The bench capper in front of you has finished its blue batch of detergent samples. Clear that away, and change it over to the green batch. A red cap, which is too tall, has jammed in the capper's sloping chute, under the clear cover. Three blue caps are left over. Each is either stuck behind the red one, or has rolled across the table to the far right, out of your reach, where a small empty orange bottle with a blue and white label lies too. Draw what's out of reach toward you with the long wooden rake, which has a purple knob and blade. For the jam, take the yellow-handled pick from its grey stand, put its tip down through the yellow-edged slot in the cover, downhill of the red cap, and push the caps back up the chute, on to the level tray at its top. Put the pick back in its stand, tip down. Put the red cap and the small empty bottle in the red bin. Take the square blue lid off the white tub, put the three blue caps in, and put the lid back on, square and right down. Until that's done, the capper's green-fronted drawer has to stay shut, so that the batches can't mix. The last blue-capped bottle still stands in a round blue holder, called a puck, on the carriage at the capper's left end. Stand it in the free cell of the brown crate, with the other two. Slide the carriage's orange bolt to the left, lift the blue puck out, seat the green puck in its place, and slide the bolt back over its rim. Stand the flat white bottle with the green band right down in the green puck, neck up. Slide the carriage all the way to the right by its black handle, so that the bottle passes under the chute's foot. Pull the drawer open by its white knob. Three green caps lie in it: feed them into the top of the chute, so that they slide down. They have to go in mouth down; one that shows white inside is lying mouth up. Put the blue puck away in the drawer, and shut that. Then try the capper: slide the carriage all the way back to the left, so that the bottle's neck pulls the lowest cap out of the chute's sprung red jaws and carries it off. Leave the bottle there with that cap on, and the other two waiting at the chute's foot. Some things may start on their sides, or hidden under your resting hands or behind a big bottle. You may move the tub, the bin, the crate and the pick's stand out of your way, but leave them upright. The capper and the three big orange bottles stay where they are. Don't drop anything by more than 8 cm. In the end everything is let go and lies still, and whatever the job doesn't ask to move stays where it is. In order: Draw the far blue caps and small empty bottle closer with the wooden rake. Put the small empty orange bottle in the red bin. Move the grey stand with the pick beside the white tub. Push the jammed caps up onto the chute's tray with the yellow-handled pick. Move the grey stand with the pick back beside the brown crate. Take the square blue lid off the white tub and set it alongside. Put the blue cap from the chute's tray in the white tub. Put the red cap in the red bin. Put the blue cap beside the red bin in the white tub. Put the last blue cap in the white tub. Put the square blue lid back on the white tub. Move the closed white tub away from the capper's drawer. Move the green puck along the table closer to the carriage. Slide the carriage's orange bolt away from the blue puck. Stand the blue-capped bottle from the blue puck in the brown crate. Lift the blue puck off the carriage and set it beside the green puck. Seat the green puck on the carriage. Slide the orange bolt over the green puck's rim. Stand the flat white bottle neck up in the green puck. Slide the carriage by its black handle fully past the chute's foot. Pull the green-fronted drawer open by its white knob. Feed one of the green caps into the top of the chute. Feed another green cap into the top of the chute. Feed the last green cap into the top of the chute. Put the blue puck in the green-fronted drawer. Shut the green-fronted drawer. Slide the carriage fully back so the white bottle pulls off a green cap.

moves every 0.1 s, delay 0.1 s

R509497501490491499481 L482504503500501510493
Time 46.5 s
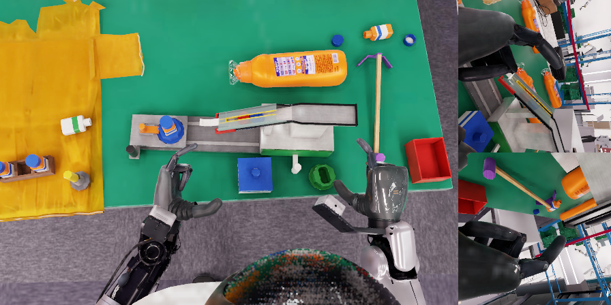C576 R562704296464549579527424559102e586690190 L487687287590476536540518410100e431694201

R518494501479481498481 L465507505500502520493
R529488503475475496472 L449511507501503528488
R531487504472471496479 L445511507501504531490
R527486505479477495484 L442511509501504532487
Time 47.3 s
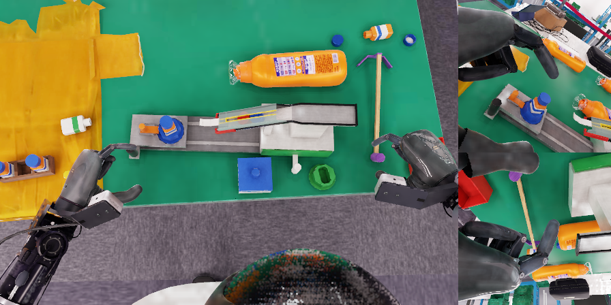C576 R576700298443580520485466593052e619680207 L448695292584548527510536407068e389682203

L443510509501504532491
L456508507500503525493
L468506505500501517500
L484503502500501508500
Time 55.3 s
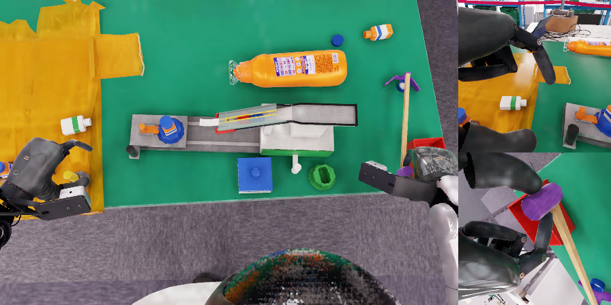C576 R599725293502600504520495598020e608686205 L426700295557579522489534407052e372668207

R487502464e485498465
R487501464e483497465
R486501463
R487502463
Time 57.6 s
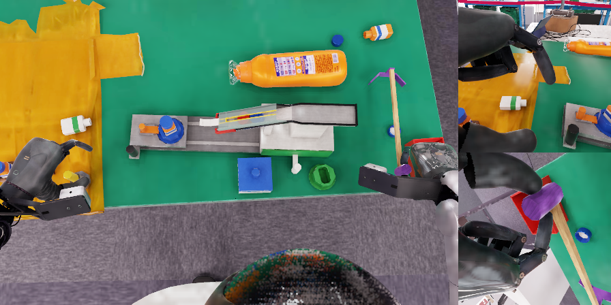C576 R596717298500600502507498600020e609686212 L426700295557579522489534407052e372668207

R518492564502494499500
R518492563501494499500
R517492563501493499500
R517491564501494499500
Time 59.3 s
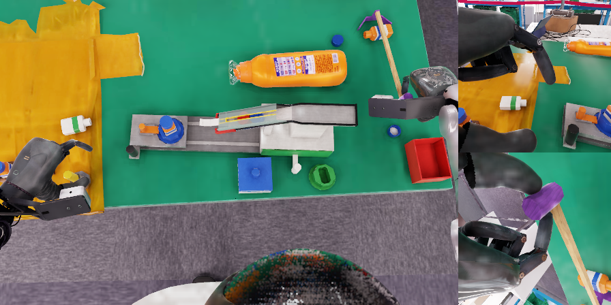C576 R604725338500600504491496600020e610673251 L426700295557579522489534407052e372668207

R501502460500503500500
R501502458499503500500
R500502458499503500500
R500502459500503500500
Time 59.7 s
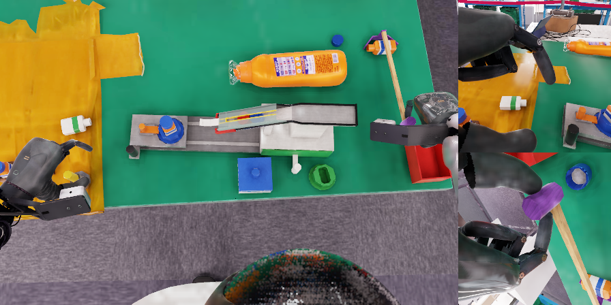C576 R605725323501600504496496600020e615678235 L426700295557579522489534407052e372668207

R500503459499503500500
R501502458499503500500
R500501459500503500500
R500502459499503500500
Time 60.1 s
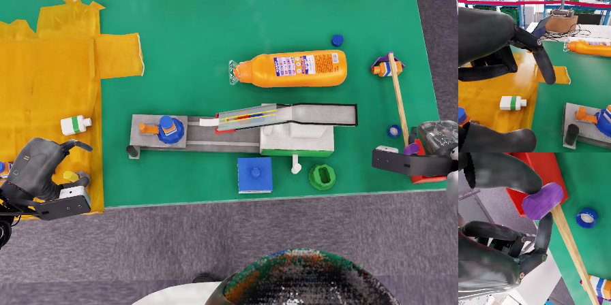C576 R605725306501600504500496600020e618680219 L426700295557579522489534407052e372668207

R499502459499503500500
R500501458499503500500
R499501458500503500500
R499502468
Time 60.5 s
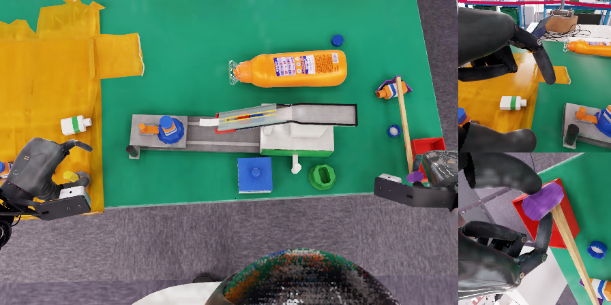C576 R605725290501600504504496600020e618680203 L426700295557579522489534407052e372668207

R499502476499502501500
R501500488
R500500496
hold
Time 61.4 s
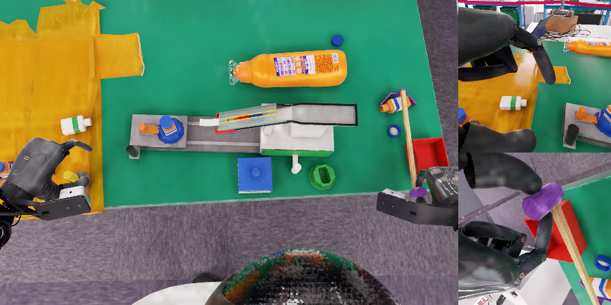C576 R605722283500600502506498600020e619678198 L426700295557579522489534407052e372668207

R511477536502492499500
R518494558502487499500
R522499567502486499500
R521499568502486499500
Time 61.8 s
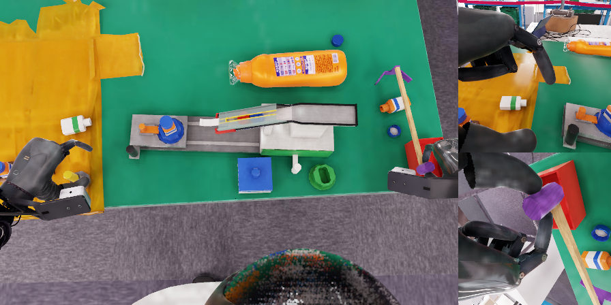C576 R608716299499600502493498600020e624675213 L426700295557579522489534407052e372668207

R511499566502486499500
R500498564502486499500
R479500559502486500500
R463501555502486500500
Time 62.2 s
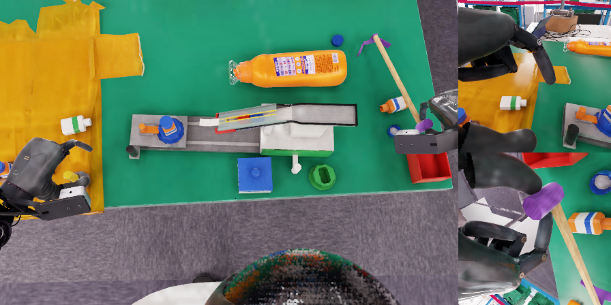C576 R610719324499600503472497596020e623670239 L426700295557579522489534407051e372668207

R468509537502490501500
R483516520502495501500
R495518507e493496512
R497513502e498495507
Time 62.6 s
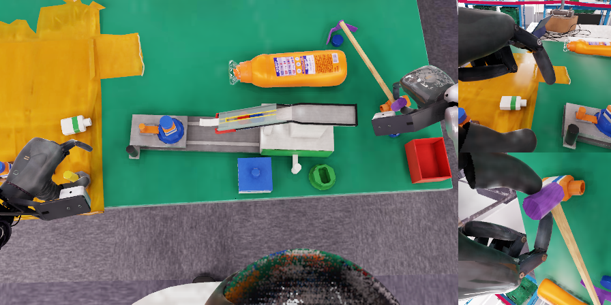C576 R599724336498600505460495592020e613669254 L426700295557579522489534407051e372668207

R502506501
R502501501
hold
hold
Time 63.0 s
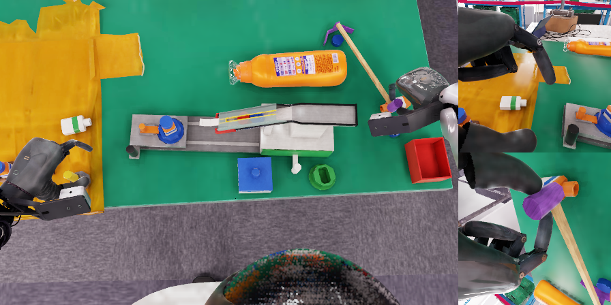C576 R599726337498600505460495591020e613668255 L426700295557579522489534407051e372668207

hold
R505500495
R509500490
R513501485500503500500
R513501483500507500500
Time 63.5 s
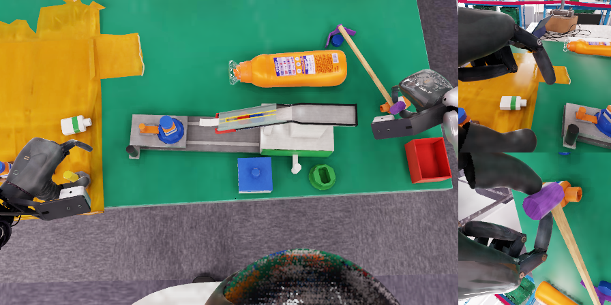C576 R601726334498600505461495592020e615668253 L426700295557579522489534407051e372668207

R512501481500508500500
R510501480500507500500e516500476
R507500479499506499500e515499477
R505500478499505499500
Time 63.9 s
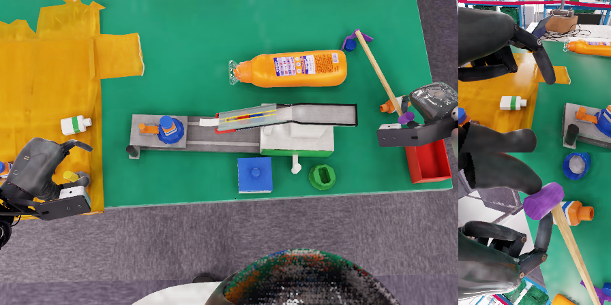C576 R605726327498600505471495595020e621669244 L426700295557579522489534407051e372668207

R500499478499504500500
R499499478499504500500
R498499479499503500500
R498499479499502499500
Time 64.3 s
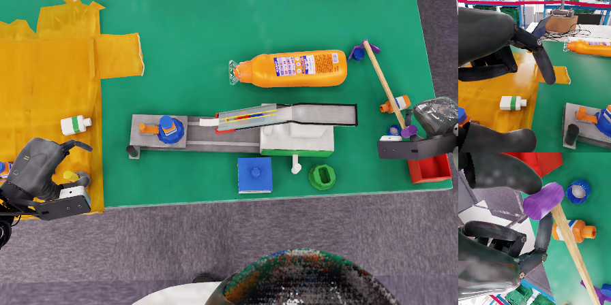C576 R605726319499600504477496597020e625670235 L426700295557579522489534407051e372668207

R497499478
R497500478500501500500
R498501478
R497500478
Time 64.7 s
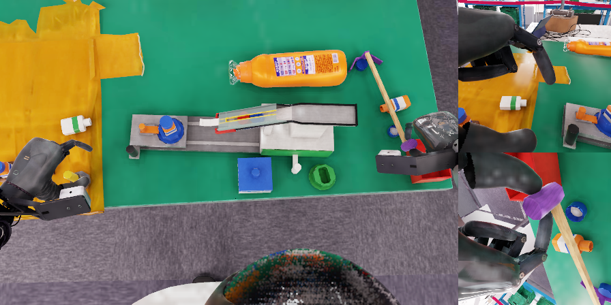C576 R604725310500600504479497598020e628669227 L426700295557579522489534407051e372668207

R497500479
R497500479500501500500
R495500480
R493500480
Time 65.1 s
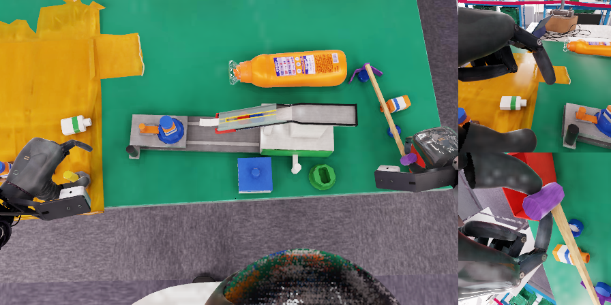C576 R603725302500600504480496598020e631668220 L426700295557579522489534407051e372668207

R491500481500501500500
R490500482
R489500482500501500500
R489500482
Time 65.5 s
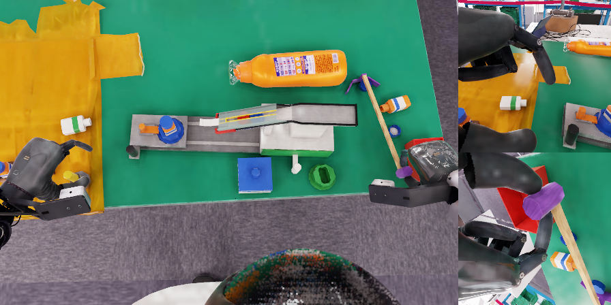C576 R599725294500600504481496598020e632667214 L426700295557579522489534407051e372668207

R488500482499501501500
R488499482
R487500479500502500500
R486500476500503500500
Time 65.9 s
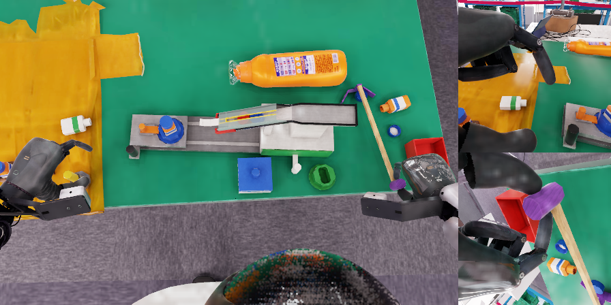C576 R595725287500600503483497598020e632666209 L426700295557579522489534407051e372668207

R483500470500504501500
R481500466500505501500
R480501464499506500500e485506466
R480500465500506500500e480508463
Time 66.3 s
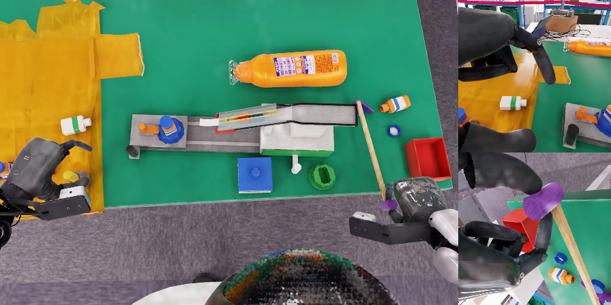C576 R588725275501600504489497599020e631665200 L426700295557579522489534407051e372668207

R484500473500505501500
R489500480499503501500
R495499490e489504486
R498500496e491505490
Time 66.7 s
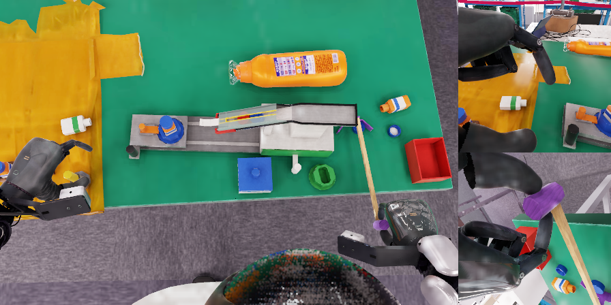C576 R583725265501600503495497600020e626667190 L426700295557579522489534407051e372668207

hold
hold
hold
R500492504
R500485507
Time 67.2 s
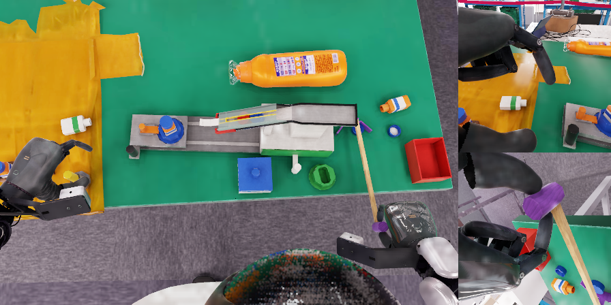C576 R583725264501600503495498600020e624669188 L426700295557579522489534407051e372668207

R504484522504501500500e489514505
R508487535506502500500e484522511
R512499551508505501500
R515509563510505500500
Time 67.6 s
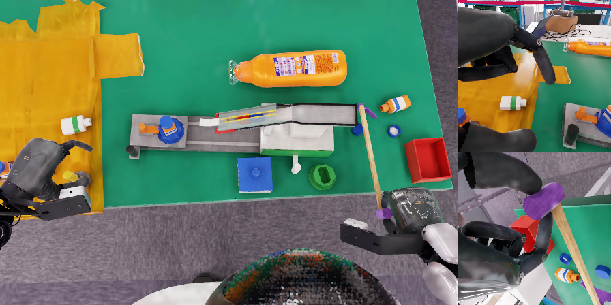C576 R585721274501600507497493600020e620674192 L426700295557579522489534407051e372668207

R515516565511505500500
R514518564511505500500e482523541
R511527553509504500500e479520536
R507534543508504501500
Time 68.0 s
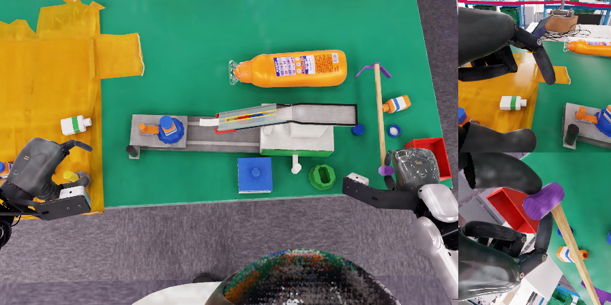C576 R591729299502598521504479598020e614683206 L426700295557579522489534407051e372668207

R503527523504502501500
R499514508
R500506502
R499505501
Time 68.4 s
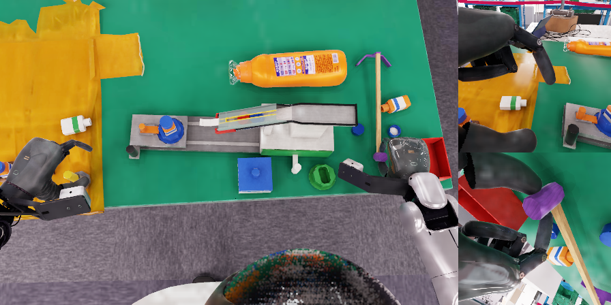C576 R592739307501597525507474596020e609687213 L426700295557579522489534407051e372668207

R499502502
hold
hold
hold
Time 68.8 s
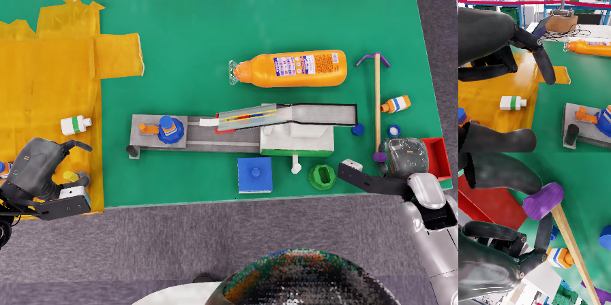C576 R592739307501597526507474596020e609687213 L426700295557579522489534407051e372668207

R499499500500500500516
R500498500500500500516
R500496499500500500511
R500495499500500500507
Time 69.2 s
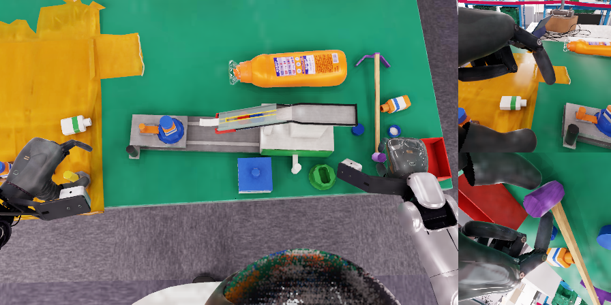C576 R591739307501597526506474596028e609687213 L426700295557579522489534407051e372668207

R502482499500500500505
R502469499
R513467524496493492509
R523473547491486486509
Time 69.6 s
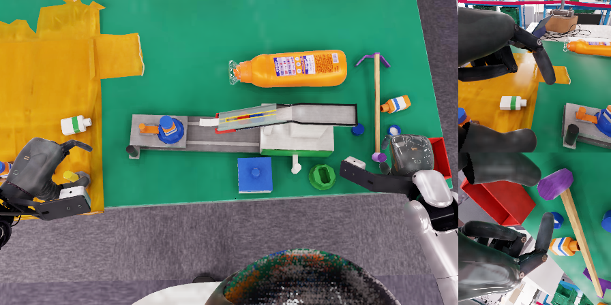C576 R591732308502597523503477597033e611685216 L426700295557579522489534407051e372668207

R531485566492485483512
R531502570491485483510
R523505555493488487508
R516499542496492491506
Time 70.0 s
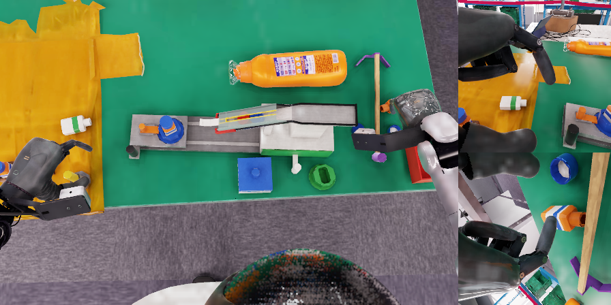C576 R601731331521597511478493597045e614677242 L426700295557579522489534407051e372668207

R507500521498496496500
R501497509
hold
hold
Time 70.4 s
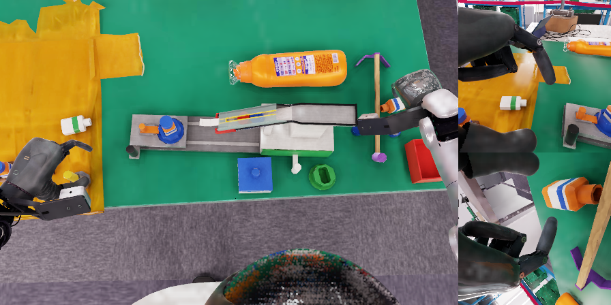C576 R604731339526596510472497596047e610672254 L426700295557579522489534407051e372668207

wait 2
R505511509
R510522517
R506521512
R501515505
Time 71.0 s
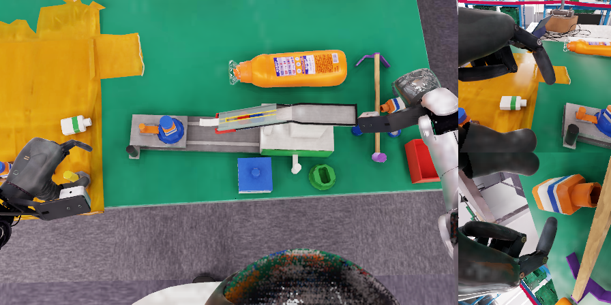C576 R607737342526596511472497596047e605671259 L426700295557579522489534407051e372668207

R500512501
R500509500
R499504501500500500474
R499500501499500500474
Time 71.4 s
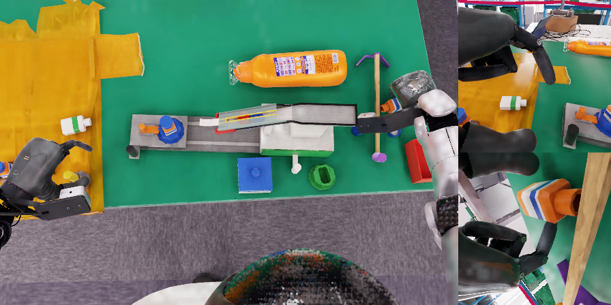C576 R607742343526596511472497596042e599669264 L426700295557579522489534407051e372668207

R500499500500500500490
hold
R501501499
hold
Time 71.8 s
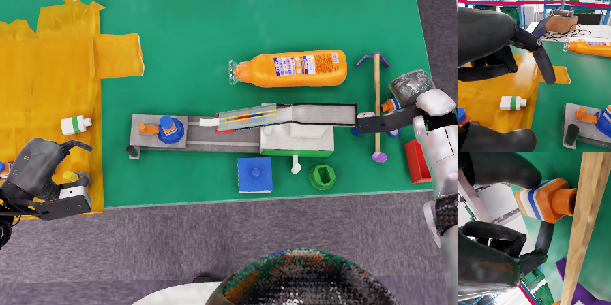C576 R606742343526596511472497596028e599669264 L426700295557579522489534407051e372668207

hold
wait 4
R499497499500501501500
R498493498501501502500
R501487498
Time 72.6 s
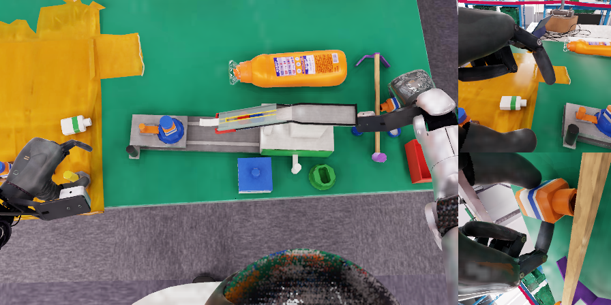C576 R606740343525596511473496596028e601669262 L426700295557579522489534407051e372668207

R503482498
R510473476502485497500
R517469452503471495500
R527477436502467492500e566477440
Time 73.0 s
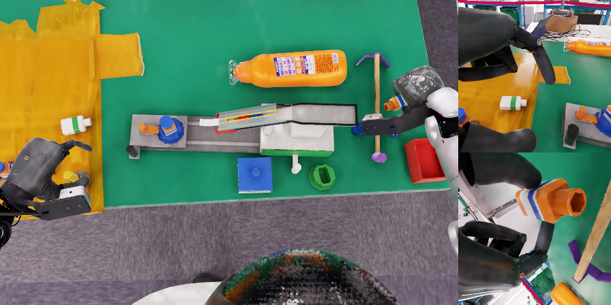C576 R606730338523596518459493591028e612669253 L426700295557579522489534407051e372668207

R526482435503467491500e556465448
R527491433503467491500
R527499432503467492500
R520510453500480494500
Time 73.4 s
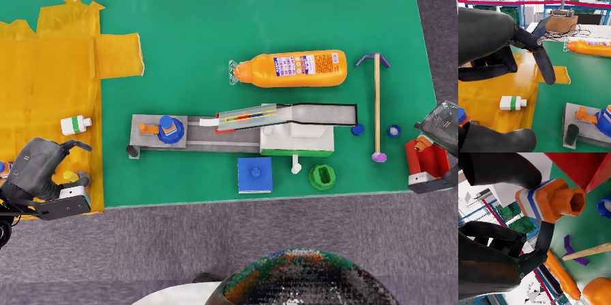C576 R616722313518591536420493559028e634659233 L426700295557579522489534407051e372668207

R511516476498492496500
R502510492499497499500
R501505496e501496503
R500502499e502495503
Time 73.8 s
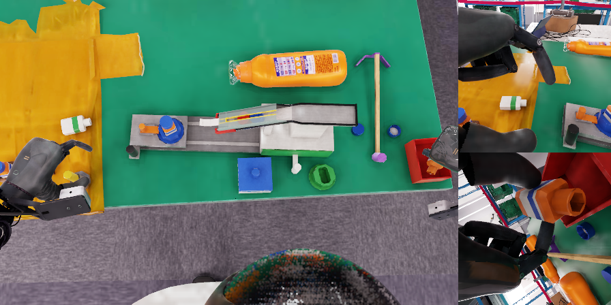C576 R620726304517591538412496548028e637655228 L426700295557579522489534407051e372668207

R502500500
hold
hold
hold
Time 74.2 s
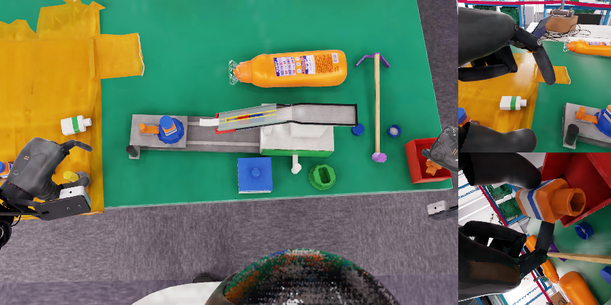C576 R620726304517591538412496548028e637654229 L426700295557579522489534407051e372668207

hold
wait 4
R501503501
R502507502
R500509502
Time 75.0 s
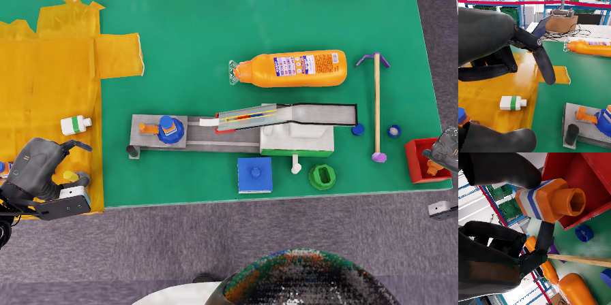C576 R621727304518591538412497548028e637654229 L426700295557579522489534407051e372668207

R499507502
R499504501e500498505
R499501501e501496504
hold
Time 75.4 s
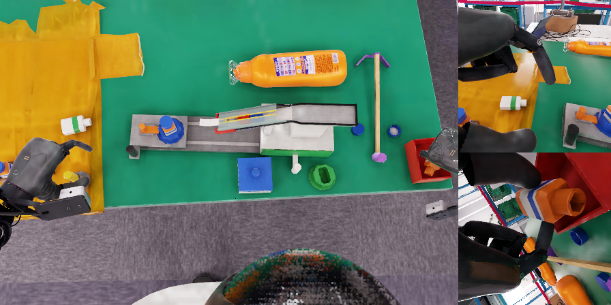C576 R621730305517591538412497548028e636656231 L426700295557579522489534407051e372668207

hold
hold
hold
R500500500500500500516 L481511497498494502500
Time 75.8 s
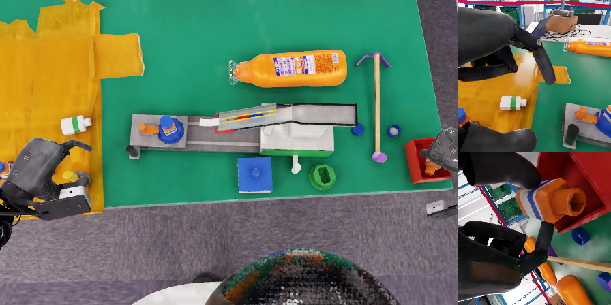C576 R621730305517591538412497548028e636655231 L426700295557579522489534407051e372667206

R500500499500500500516 L463521495497487504500
R499498499500500500508 L450531492495483505500
R498497498 L446535490495482504500
R499490498 L463543487494480504500
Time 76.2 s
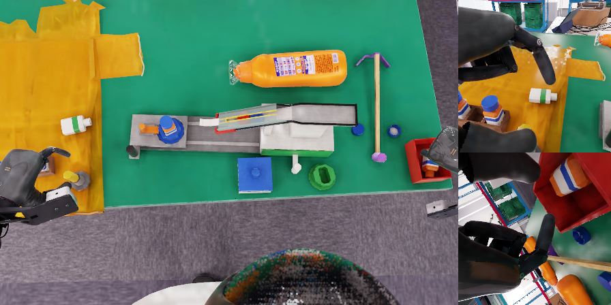C576 R621729305517591538412497548036e637654231 L410708293548583529505531405051e372666201

R500484499 L484550484494480505500
R474483497496504505500e507485498 L502544485496486503500
R448485494492509510500e504490500 L509534489497490501500
R436487492490509512506 L507517495498495500500
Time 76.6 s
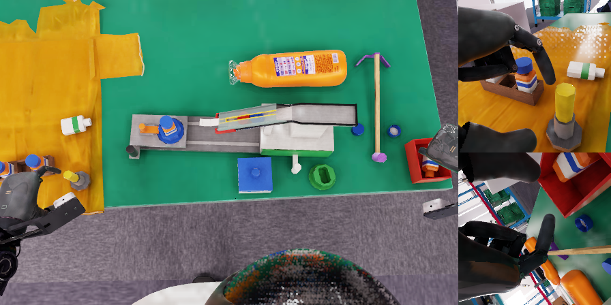C576 R614723303515593533416495554037e639651230 L404726287535588534526525407051e378671194

R436487492490509512506 L504504499
R435486493491509513505
R435485494491509513500
R435486494491509512505
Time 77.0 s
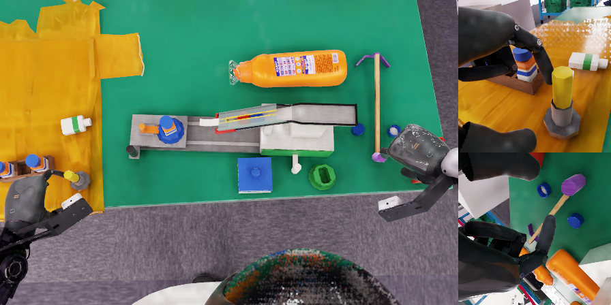C576 R588718299502599515426491567040e637653232 L405729287534588533529524407051e381673194

R434486494491509513505
R433485493491509513505
R434486493491510513500
R448489494493507511500e476530506
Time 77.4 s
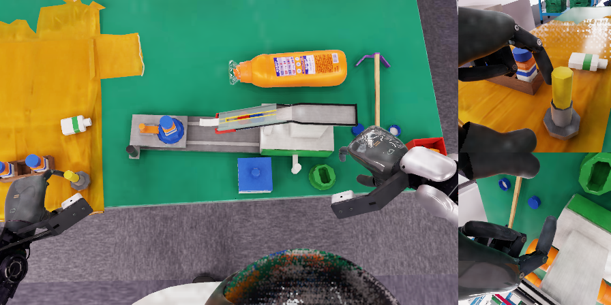C576 R562713295487599501440491579044e631662236 L405728287534588533529524407051e381673194

R463492495495504508500e480524503
R481496497497503504500
R493499499
hold
